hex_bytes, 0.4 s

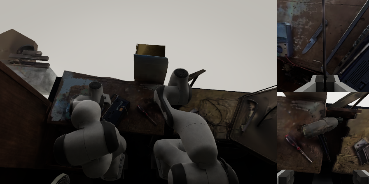R 211 935 439, 1 100 0, 100 -1 0, 78. L -302 1065 417, -20 97 -11, 97 21 8, 3. Camera 1247, 0 89 45, 100 0 0

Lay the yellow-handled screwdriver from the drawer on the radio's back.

80080080080080080000085B9FD7C4869850A36FFF
